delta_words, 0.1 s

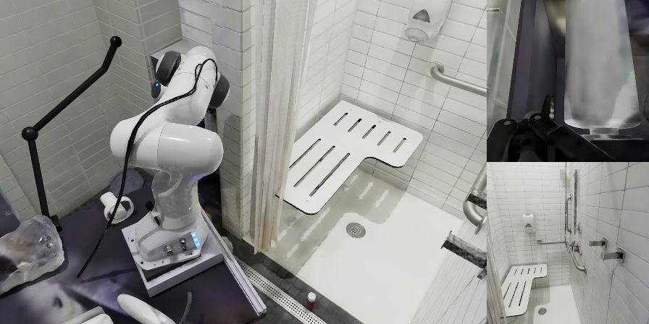R -161 1050 1440, 53 65 55, -72 0 69, 84. Camera 1370, 0 70 72, 100 0 0

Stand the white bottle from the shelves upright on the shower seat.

R right 3 down 1 away 12 tipnear 1 ccw 1
